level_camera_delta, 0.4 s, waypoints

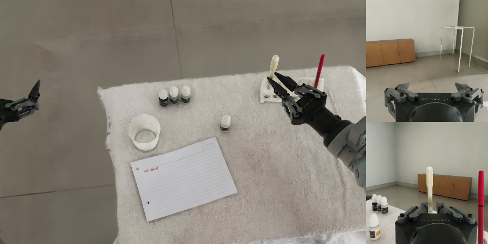R 197 869 525, -62 9 78, 78 -1 62, 18. L -359 862 523, 15 27 95, 99 2 -16, 102. Camera 957, 0 90 43, 100 0 0

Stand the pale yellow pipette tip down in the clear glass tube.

R523491471500500500506
